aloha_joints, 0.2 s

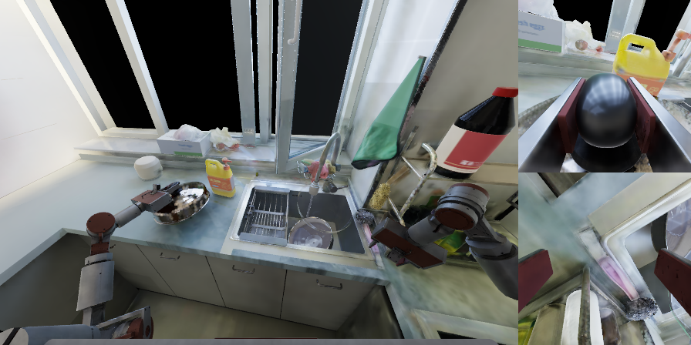R joints 136 -43 -111 -116 61 121 -99, 385 -436 313, 25 -2 -97, 65 75 16, 84. L joints -104 -91 73 -105 -56 55 38, 678 427 402, 89 -45 -8, -43 -88 22, 30. Torso joints 112. Base. Camera 55 0 912, 82 2 -58, 0 -100 -3
[-1.823, -1.583, 1.269, -1.828, -0.971, 0.961, 0.666, 0.36, 2.381, -0.758, -1.943, -2.033, 1.072, 2.103, -1.736, 1.00, 0.112, 0.000, 0.000, 0.000]

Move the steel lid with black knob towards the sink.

[-1.815, -1.601, 1.267, -1.869, -0.948, 0.993, 0.597, 0.00, 2.381, -0.758, -1.943, -2.033, 1.072, 2.103, -1.736, 1.00, 0.112, 0.000, 0.000, -0.001]
